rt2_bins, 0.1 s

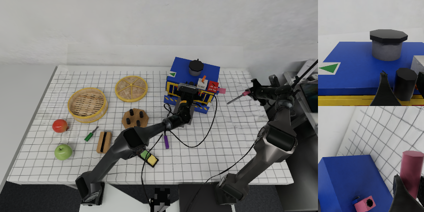R 460 -479 198, 65 15 -75, -62 -48 -63, 20. L 485 -164 217, 95 -29 -8, -29 -96 0, 41. Camera -104 22 910, 55 -2 -84, 0 -100 2

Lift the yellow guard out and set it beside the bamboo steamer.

0 128 128 128 128 128 128 255 128 128 128 128 128 128 153
